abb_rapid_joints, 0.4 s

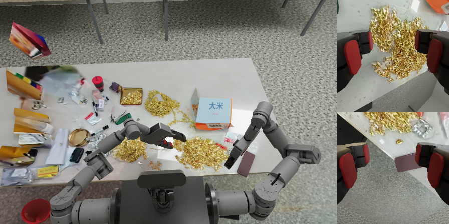R joints -20 37 57 -112 93 133 13, 300 -444 149, -1 -2 -100, 65 -76 1, 106. L joints -136 -98 148 -78 -49 71 -71, 478 -104 54, 7 -62 -78, 6 -78 63, 106. Camera -147 -10 1380, 56 -3 -83, -6 -100 0
T_ROB_R: MoveAbsJ [-20.4,37.0,57.4,-111.9,93.5,133.2,12.8], vmax, fine, tool0;
T_ROB_R: g_MoveTo 106.0;
T_ROB_L: MoveAbsJ [-135.9,-98.2,148.1,-77.5,-48.7,71.4,-71.2], vmax, fine, tool0;
T_ROB_L: g_MoveTo 106.0;

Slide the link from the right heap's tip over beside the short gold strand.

T_ROB_L: MoveAbsJ [-133.6,-95.6,149.8,-85.1,-47.1,73.7,-75.9], vmax, fine, tool0;
